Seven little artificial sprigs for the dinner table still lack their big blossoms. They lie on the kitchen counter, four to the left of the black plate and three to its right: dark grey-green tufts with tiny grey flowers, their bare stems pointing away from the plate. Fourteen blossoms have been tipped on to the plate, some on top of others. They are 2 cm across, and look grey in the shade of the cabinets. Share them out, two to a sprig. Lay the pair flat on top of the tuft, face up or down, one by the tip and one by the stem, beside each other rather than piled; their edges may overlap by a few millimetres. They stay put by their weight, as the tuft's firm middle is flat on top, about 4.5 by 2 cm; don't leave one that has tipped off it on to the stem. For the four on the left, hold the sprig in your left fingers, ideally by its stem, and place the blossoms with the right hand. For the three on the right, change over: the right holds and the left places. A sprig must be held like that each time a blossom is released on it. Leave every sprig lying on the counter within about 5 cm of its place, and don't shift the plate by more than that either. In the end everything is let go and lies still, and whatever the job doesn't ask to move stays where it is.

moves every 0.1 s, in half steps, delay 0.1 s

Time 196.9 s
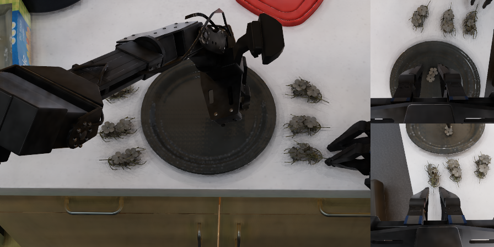C561 R549708350428567519526501596020 L517703374542590510503510401029

R498512501 L468548485490504503500
R500506504 L475550486490500503500
R500502504 L481552485490500503500
R498502505 L483556484492500502500
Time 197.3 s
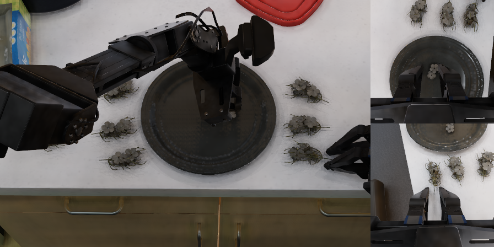C561 R549710350428567519526501596020 L515705374543590508500508400029

R498500505 L485552488492498502500
L484546490492498502500
L484538490495498503500
L484532490495498503500
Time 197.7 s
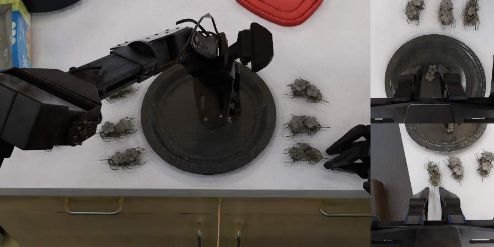C561 R549710350428567519526501596020 L515708374543590508500508400029

L485534488493498504500
L483532489492498502500
L483534489492498502500
L488526490
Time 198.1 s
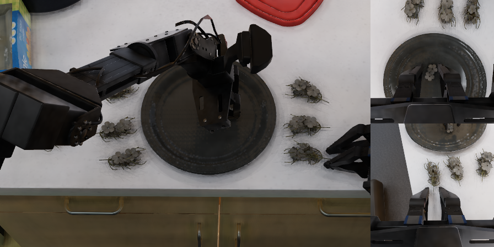C561 R549710351428567519526501596020 L514710373542590506501507400029

L492518493
L495508498
L498506496
L498504496
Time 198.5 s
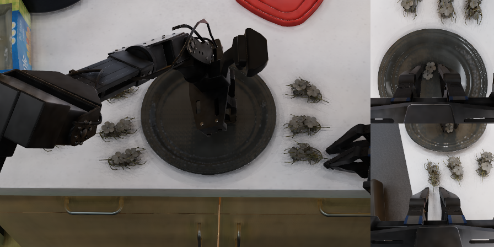C561 R549710351428567519526501597020 L513711373542590506501506400029

L500504496
hold
L498504496
L498504496
L498504496
hold
L501504497
L501504497
L499504498
hold
hold
L498504496
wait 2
R500500500500500500480 L499502498501500502483
R500500500500498500480 L499502498500500500483
R500500500500498500492 L500504496498502501490
